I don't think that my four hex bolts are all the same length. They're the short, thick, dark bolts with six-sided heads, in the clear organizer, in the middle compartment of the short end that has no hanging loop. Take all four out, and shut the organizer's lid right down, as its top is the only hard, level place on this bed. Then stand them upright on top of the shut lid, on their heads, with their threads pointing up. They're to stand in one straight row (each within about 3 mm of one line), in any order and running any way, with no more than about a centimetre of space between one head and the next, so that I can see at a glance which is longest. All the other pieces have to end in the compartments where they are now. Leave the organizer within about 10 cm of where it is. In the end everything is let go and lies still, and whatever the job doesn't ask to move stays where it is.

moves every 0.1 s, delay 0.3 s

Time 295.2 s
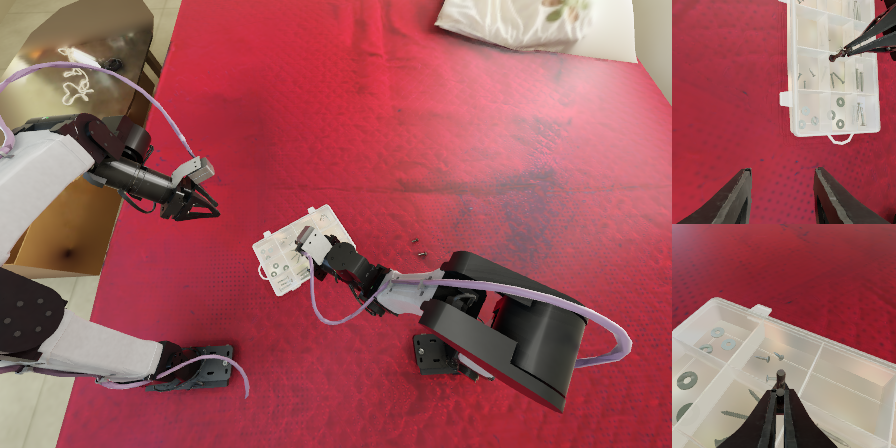C570 R475645289424541550555499583004 L430622303561579492545458421033

R500502500
R500504500
R500506500499500499497
R500505500
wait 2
R499501501500500500517
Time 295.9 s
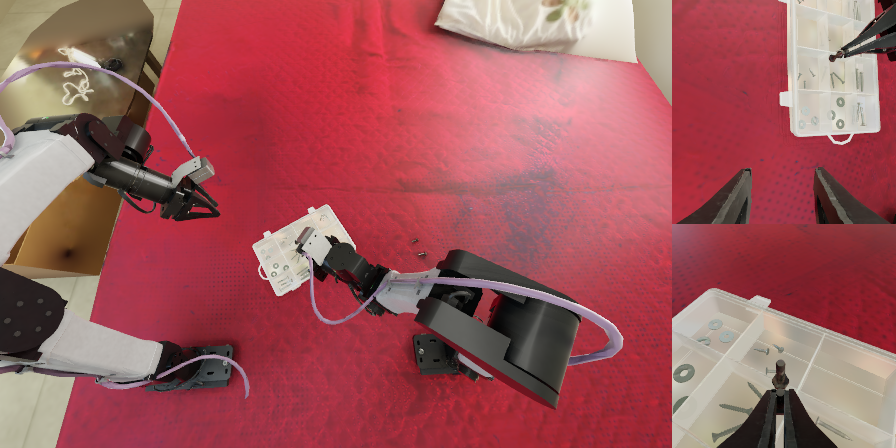C570 R476646289425543550555500583004 L430622303561579492545458421033

R499500501500500500517
R500500500500500500513
hold
hold
hold
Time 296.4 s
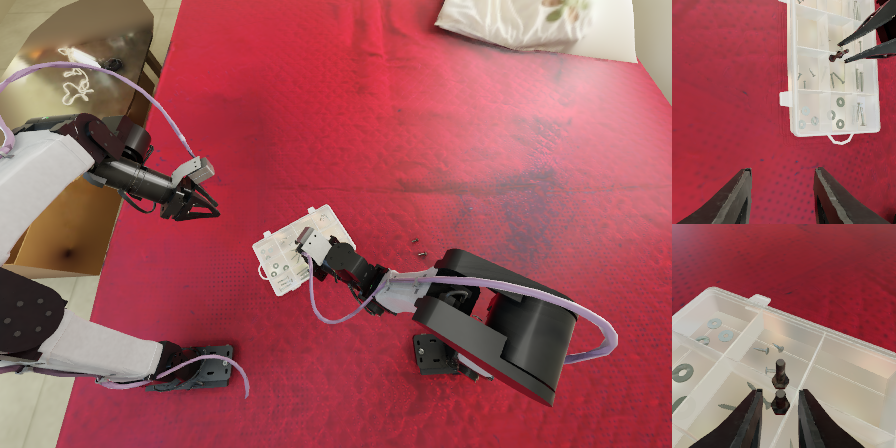C570 R476647289425543550555500583019 L430622303561579492545458421033

R504496498
R508493495501500501500
R518500483498497496500
R527506471495493492500
R547519449487483480508
R564535429481473468508
R578530436480470461500
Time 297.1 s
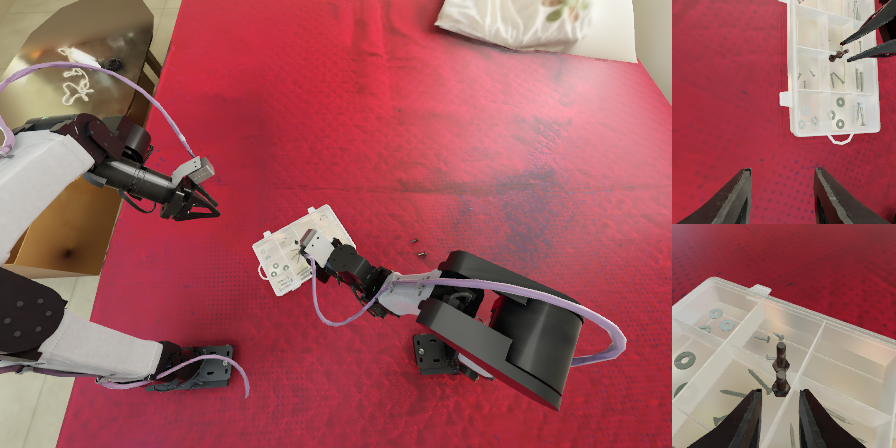C570 R480648286426546549555500584020 L430622303561579492545458421033

R587524448481469458500
R587508475487474458500
R582493492492476459500
R575483506496478460500
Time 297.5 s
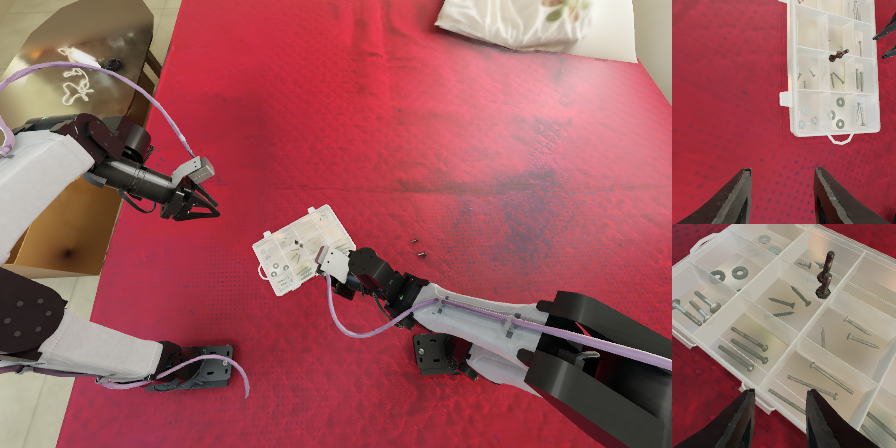C570 R496648273432568527536498593027 L430622303561579492545458421033

R571481511499479459500
R571487512501480456500
R572492514502482453500
R571495516504484452500
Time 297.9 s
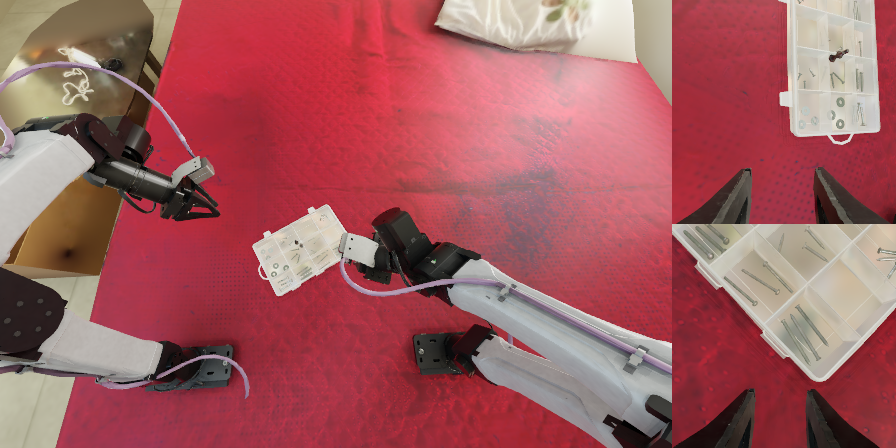C570 R515640282457588521521488597027 L430622303561579492545458421033

R569493519507486453500
R565492520510488455500
R562490521513489456500
R555497511510491462500
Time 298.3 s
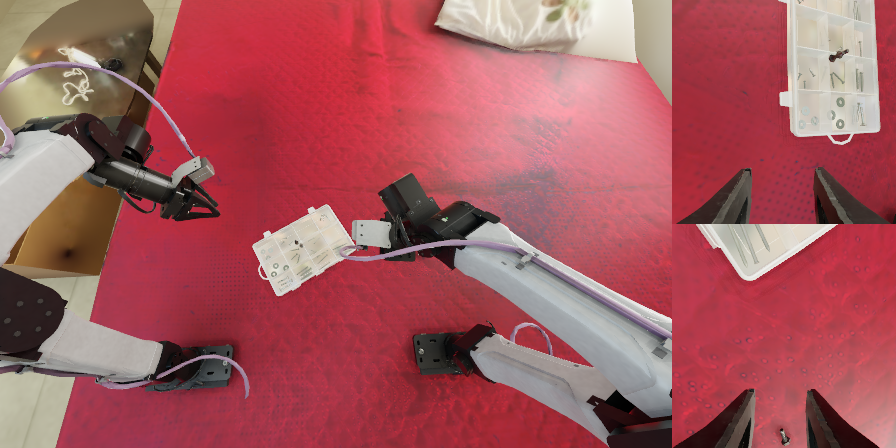C570 R532635291493597525500475597027 L430622303561579492545458421033

R548503502506492468500
R539522489496494474500
R532536481487496478500
R522541484483497482500
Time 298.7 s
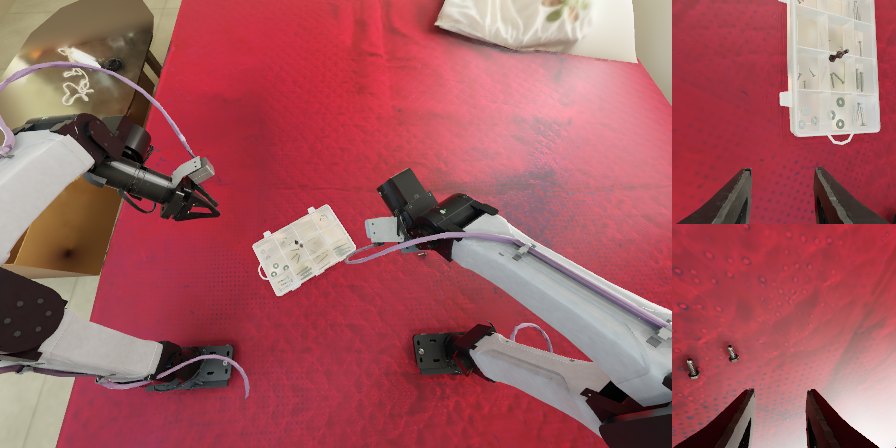C570 R545634297523590538481466592027 L430622303561579492545458421033

R516541487482498484500
R512530489485498488500
R509518492489498491500
R507505495494498494500
